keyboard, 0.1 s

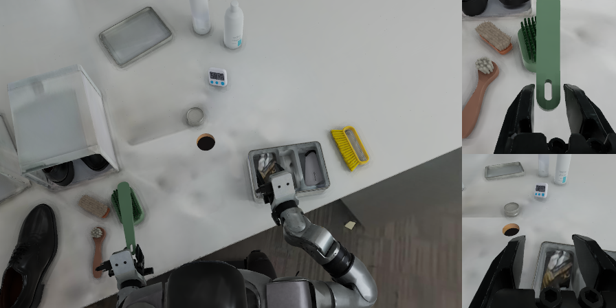R 83 848 258, -30 36 88, 95 0 32, 44. L -265 954 78, -20 57 80, 97 1 24, 26. Camera 1066, -1 94 33, 100 1 0

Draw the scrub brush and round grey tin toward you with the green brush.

L> a1 f2 w5 q2 x26
